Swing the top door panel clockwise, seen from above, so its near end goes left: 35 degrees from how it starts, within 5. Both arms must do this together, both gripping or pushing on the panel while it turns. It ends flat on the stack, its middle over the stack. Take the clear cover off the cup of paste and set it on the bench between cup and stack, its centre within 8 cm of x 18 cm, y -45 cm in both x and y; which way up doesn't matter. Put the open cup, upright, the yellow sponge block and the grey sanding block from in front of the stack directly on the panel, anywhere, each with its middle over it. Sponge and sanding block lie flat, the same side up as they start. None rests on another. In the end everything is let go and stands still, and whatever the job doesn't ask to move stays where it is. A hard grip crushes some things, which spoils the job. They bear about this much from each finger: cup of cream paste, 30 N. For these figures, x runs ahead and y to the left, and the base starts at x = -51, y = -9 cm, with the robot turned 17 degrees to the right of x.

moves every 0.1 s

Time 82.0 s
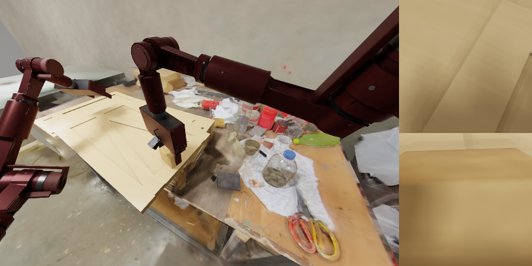C540 R475589327502600503430500572093e558522292 L364580424505567574600501493091e369585296 E500540

R504470500500502501500
R510468501499504501500
R527473501498509504500
R542480502498514507500
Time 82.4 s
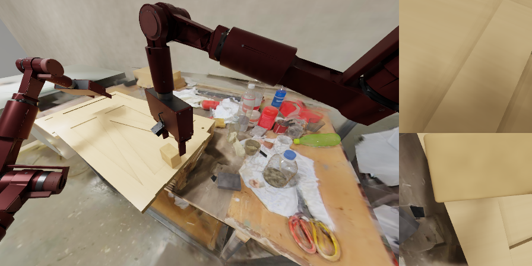C540 R480578326499600501435499576093e563517291 L364580424505567574600501493091e369585296 E500540

R552494501497520511500e586503523
R559505500496526513500e599511520
R556515498495527514500
R553520498495527514500
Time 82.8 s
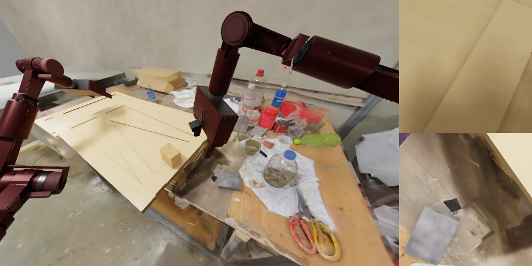C540 R506580325478598499473495596093e607521297 L365580424505567574600501493091e369585296 E500540

R553527496495527514500
R553531496496527514500
R549533495497521510500
R547535494497516507500
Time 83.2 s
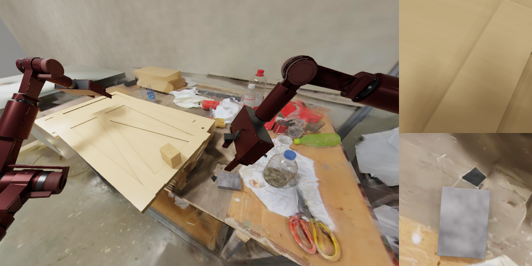C540 R527593323462592504509499600093e640529290 L365580425505567574600501493091e369585297 E500540

R534525496498509504500
R523517496499503502500e524505484
R512509498e512500491
R503502499
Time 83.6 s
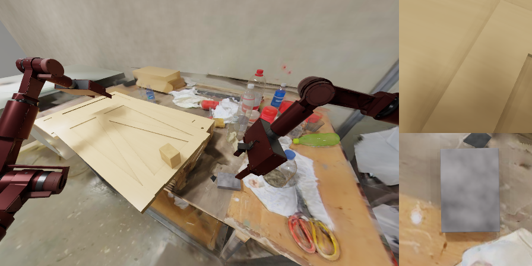C540 R536601321460591505515501599093e651533284 L365580425505567574600501493091e369585296 E500540

hold
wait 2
R498514501
R496528502
R497540500501499500500
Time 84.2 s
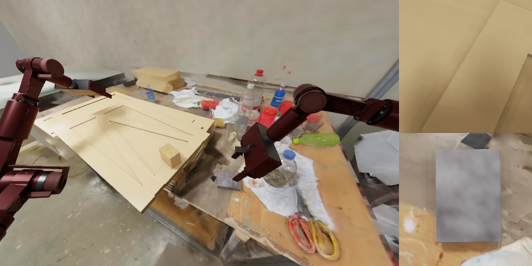C540 R534608322459591506515501599093e650536285 L365580425505567574600501493091e369585296 E500540

R498546500
R500546500
R500544499
R500532499500499499490
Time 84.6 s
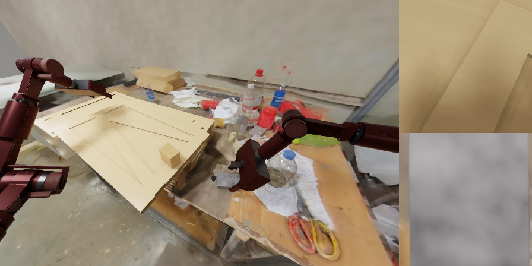C540 R534625322459591506515500599093e650543287 L365580425505567574600501493091e369585296 E500540

R500520499500499499490e497504503
R499509499500500500468
R500503500500500500470
R500487500500500500489
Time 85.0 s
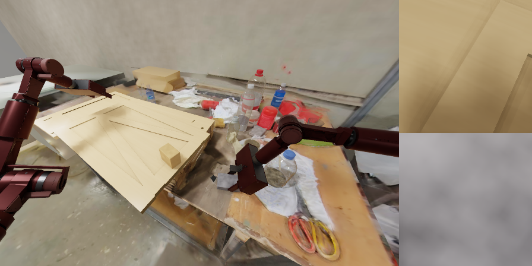C540 R534630322460591506514500599063e649544288 L365580425505567574600501493091e369585296 E500540

R500473500500500500492
R500470501500500501492
R500472501500500500492
R500485501
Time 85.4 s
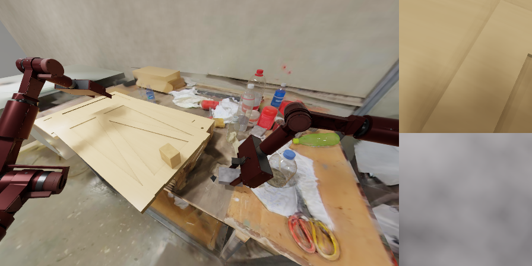C540 R534618322460591506513500599063e649539287 L365580425505567574600501493091e369585296 E500540

R499496500
hold
hold
R494490504500501500504
R487480507
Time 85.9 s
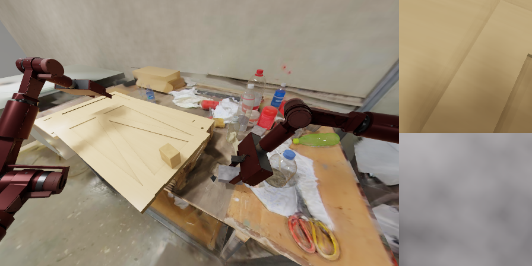C540 R533616323460592506514500599063e647537288 L365580425505567574600501493091e369585296 E500540

R476466511500502501500
R469456515500504500500
R464453518500507500500
R461454520500508500500
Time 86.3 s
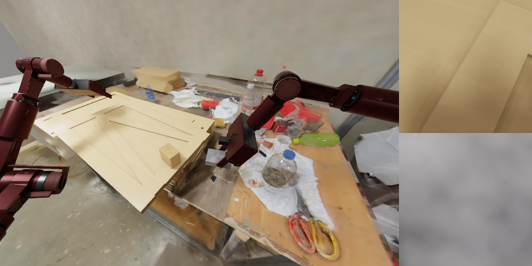C540 R519597330460591509522500598063e634529293 L365580424505567574600501493091e369585296 E500540

R459457522500509500500
R456461524500510500500
R452469527501510500500
R448475528501511500500
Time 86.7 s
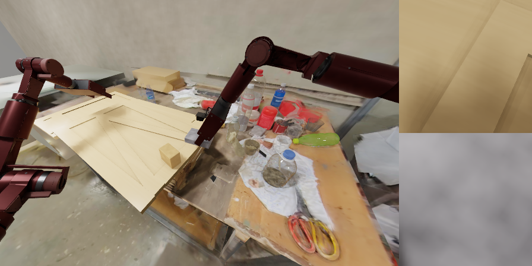C540 R500582342462591515538501593063e613522297 L364580424505567574600501493091e369585296 E500540

R447489529500510500500
R446500531500508500500
R451516528500506500500
R456528524500505500500
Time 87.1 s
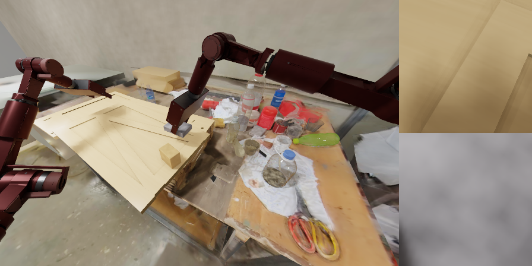C540 R478583355463591520549501587063e589523300 L364580424505567574600501493091e369585296 E500540

R472530515499503500500
R485529507
R494521503
R498515500
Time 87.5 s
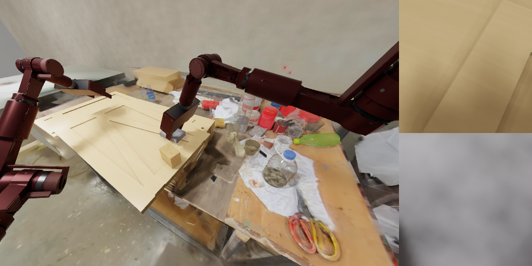C540 R473594359464591519550502586063e580529301 L364580424505567574600501493091e369585296 E500540

R500507500500500500530
R500502500500500500530
R500500500500500500511
hold
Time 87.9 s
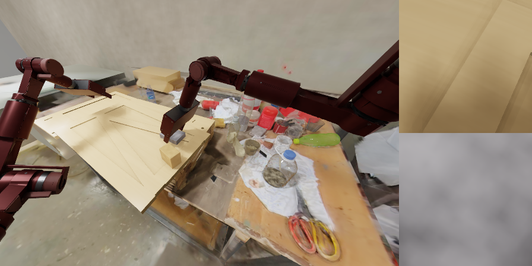C540 R473595359464591519550502587093e580530301 L364580424505567574600501493091e369585296 E500540

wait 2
R501488500
R502475500
R517468501
R531466503
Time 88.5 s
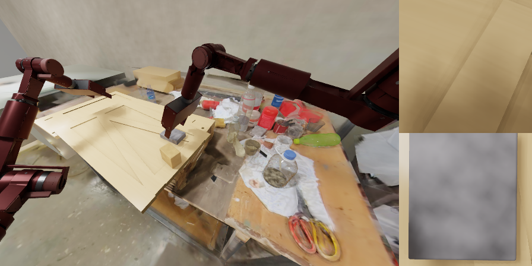C540 R477586358464591519550501587093e584526300 L364580424505567574600501493091e369585296 E500540

R549473506500498499500
R562481507500496498500
R567491508499496498500
R567499508499496498500
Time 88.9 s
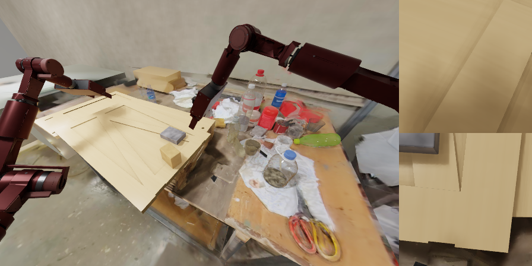C540 R503579361465592517544500590093e604522299 L364580424505567574600501493091e369585296 E500540

R568506508499496498500
R567511508499495498500
R566515508499495497500
R565518508499496497500
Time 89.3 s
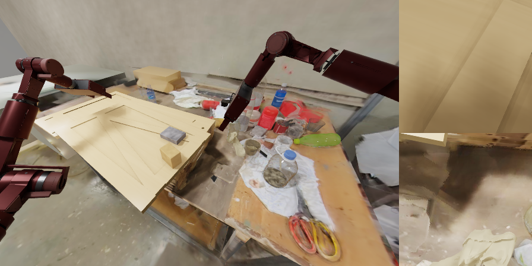C540 R531584364468594513537499593093e624526296 L365580424505567574600501493091e369585296 E500540

R564521508499497498500
R564523507499497499500
R560523506499497499500
R557523506
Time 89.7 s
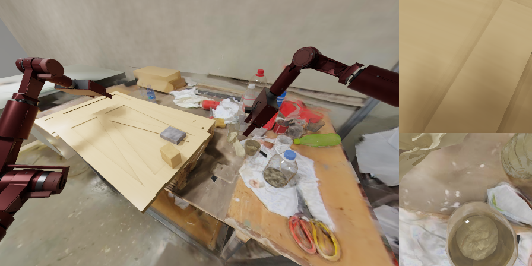C540 R557594367469595511532499595093e639531291 L365580424505567574600501493091e369585296 E500540

R543517504
R530511502
R515505501
R504501500
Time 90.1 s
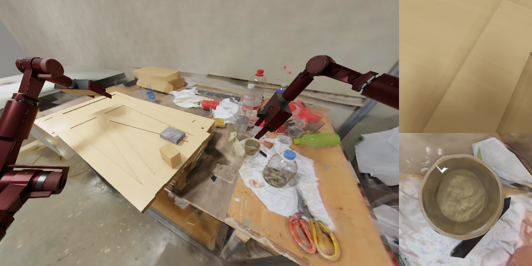C540 R569598368470595510533500594093e646534288 L364580424505567574600501493091e369585296 E500540

hold
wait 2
R499512499498499495500
R499525498497499491500
R499533498496499489500
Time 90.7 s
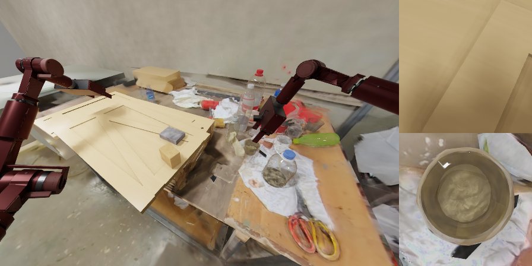C540 R568605367477597507531500595093e642534291 L364580424505567574600501493091e369585296 E500540

R499536499496499488500
R499527499498499493500
R500518499
R501515499
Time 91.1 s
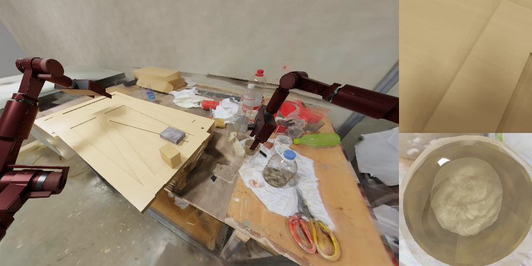C540 R568615367486599504530500596093e636537294 L364580424505567574600501493091e369585296 E500540

R501514500
R500507500500501500495
R500502500500501500495
R500500500500500500490
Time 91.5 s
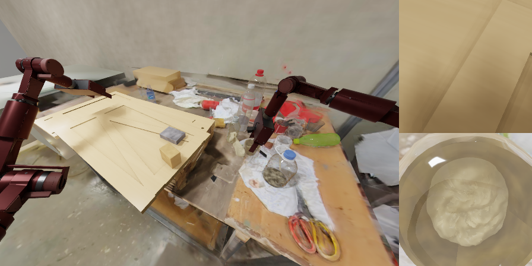C540 R568618366486599504530501595088e637538294 L364580424505567574600501493091e369585296 E500540

R500500500500500499490
R500484500500500500490
R500467500500500500495
R500463501500500500495
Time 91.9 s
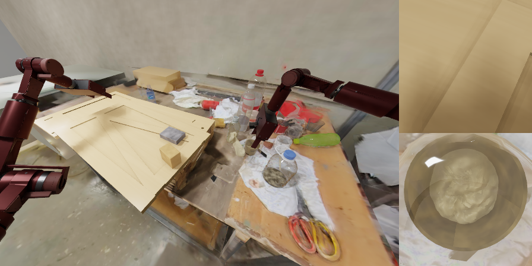C540 R569610367487599504531500595085e636535294 L364580424505567574600501493091e369585296 E500540

R500464501500500500495
R500481500500500500505
R499495500
hold
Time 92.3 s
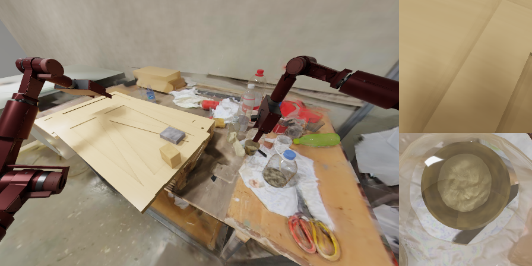C540 R568603367486599504531500595085e635531293 L364580424505567574600501493091e369585296 E500540

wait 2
R497486500500499500507
R494472499
R484456494500497500500
R475446490500494500500
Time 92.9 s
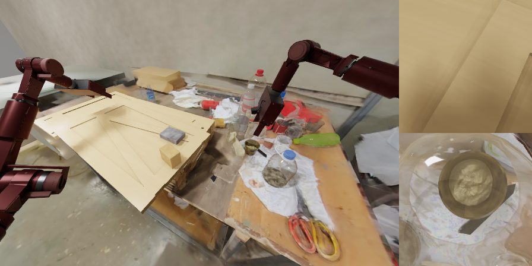C540 R564589365487599503528501596085e631526293 L364580424505567574600501493091e369585296 E500540

R462455481501492500500
R453467471501490500500
R446485466500488500500
R444500466500488499500
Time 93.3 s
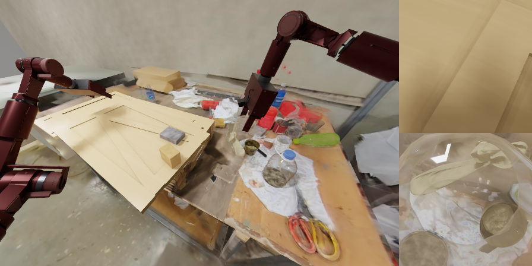C540 R543578353486599501512500599085e621520295 L364580424505567574600501493091e369585296 E500540

R446516473500489499500
R451528481500489500500
R465541496500490500500
R479549510500492500500
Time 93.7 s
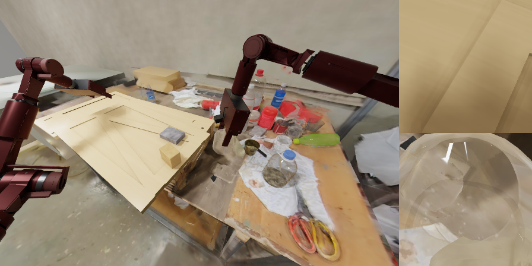C540 R524591348486599499496500600085e611525299 L364580424505567574600501493091e369585296 E500540

R491555513500495500500
R499559512500497500500
R505549508
R507537503
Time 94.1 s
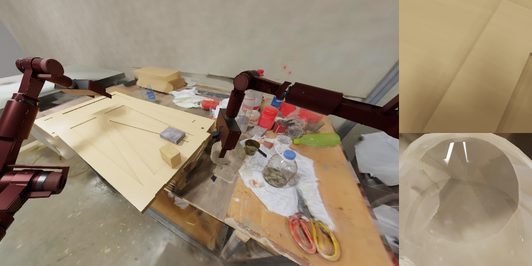C540 R524612352486599499492500600085e610535303 L365580424505567574600501493091e369585296 E500540

R505524502
R503515501
R501507500500500500514
R500503500500500500508
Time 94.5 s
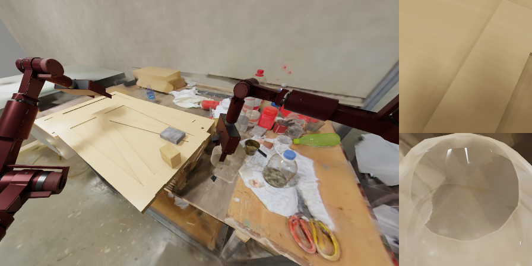C540 R525619353486599499492500600091e611539303 L365580424505567574600501493091e369585296 E500540

R500500500
hold
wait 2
R500488500
R500476500
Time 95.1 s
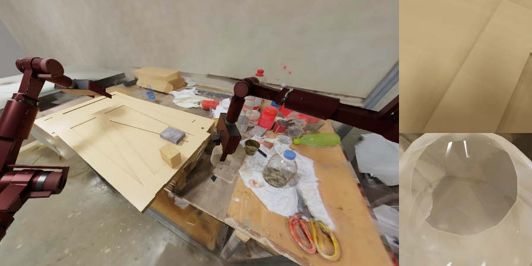C540 R526616353486599499492500600092e611537303 L365580424505567574600501493091e369585296 E500540

R499464498500502501500
R499456497500505502500
R509459499501509502495
R518466501501511503494
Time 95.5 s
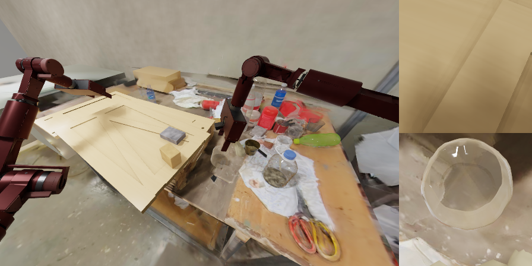C540 R528599353483599501502499600089e616530300 L365580424505567574600501493091e369585296 E500540

R535475507501516505500
R550483513501521506500
R557494518501523507500
R560502521502524508500
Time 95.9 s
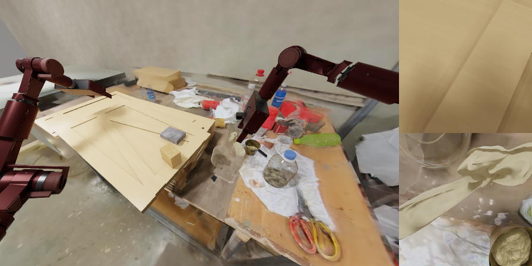C540 R548593358475596509533500594088e634528292 L365580425505567574600501493091e369585296 E500540

R556511522502520506500
R549517521501514504500
R534516516500508502500
R522514512499503501500
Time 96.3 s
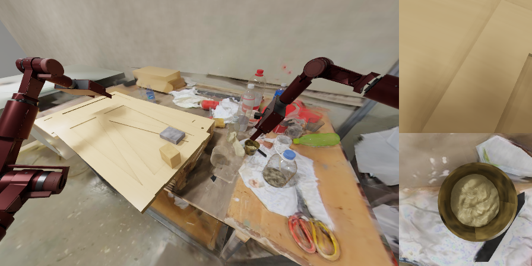C540 R567600366473595515550501587088e647532286 L365580425505567574600501493091e369585296 E500540

R510508506
R502502502
R500500500
hold
R500515501500500499500
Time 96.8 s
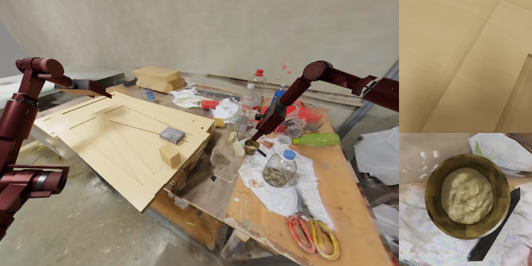C540 R568602367472595515550501587088e647534287 L365580425505567574600501493091e369585296 E500540

R500531502500501498500
R501541501500501497500
R500545500499500497500
R500535499499500499495
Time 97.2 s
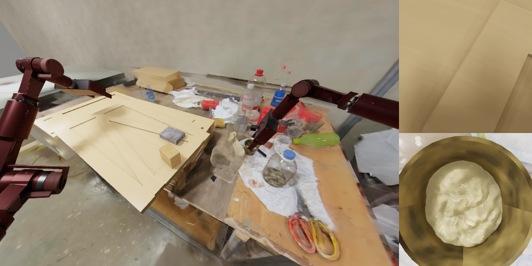C540 R568619367476596514550500587087e647539289 L365580424505567574600501493091e369585296 E500540

R500523498500500500495
R500511500500500500495
R500502500500500500495
R500500500500500500495
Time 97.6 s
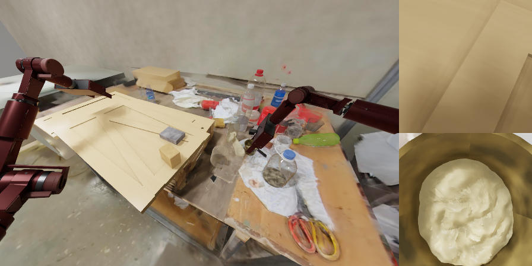C540 R568623367476596514550500587081e647541289 L365580425505567574600501493091e369585296 E500540

R500500500500500500495
R500500500500500500495
R500500500500500500495
R500500500500500500495
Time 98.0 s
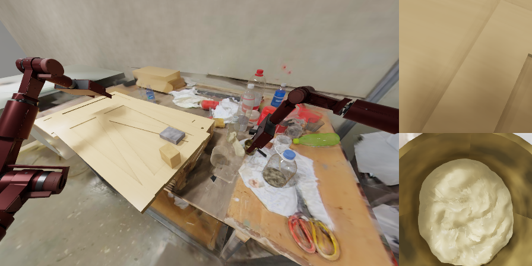C540 R568623367476596514550500587075e647541289 L365580425505567574600501493091e369585296 E500540

R500500500500500500495
R500500500500500500495
R500500500500500500495
R500500500500500500495
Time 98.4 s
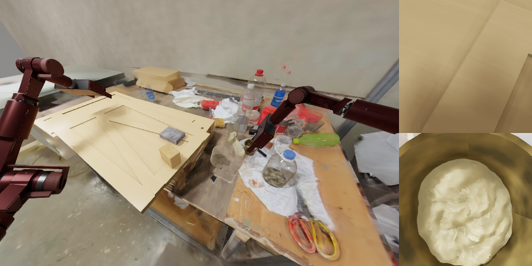C540 R568623367476596514550500587070e647541289 L365580425505567574600501493091e369585296 E500540

R500499500500500500495
R500500500500500500495
R500500500500500500495
R500500500500500500495
R500488500500500500507
